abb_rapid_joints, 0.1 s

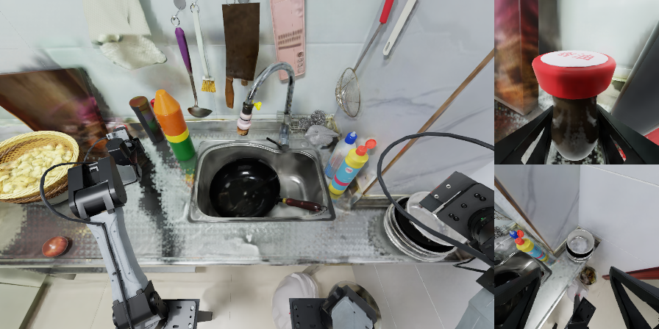R joints -46 52 90 -78 4 4, 128 -382 383, 48 -61 -64, -79 -62 0, 97. L joints 24 147 91 44 0 -1, 610 498 58, 90 40 -20, 41 -91 1, 57. Camera 2 -18 695, 60 1 -80, 0 -100 -2
T_ROB_R: MoveAbsJ [-46.3,51.5,89.6,-77.7,3.9,3.5], vmax, fine, tool0;
T_ROB_R: g_MoveTo 97.1;
T_ROB_L: MoveAbsJ [23.7,147.4,91.4,44.4,-0.1,-1.0], vmax, fine, tool0;
T_ROB_L: g_MoveTo 57.5;

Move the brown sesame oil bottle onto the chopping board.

T_ROB_R: g_MoveTo 97.7;
T_ROB_L: MoveAbsJ [24.0,142.0,90.1,41.9,0.2,0.0], vmax, fine, tool0;
T_ROB_L: g_MoveTo 37.7;
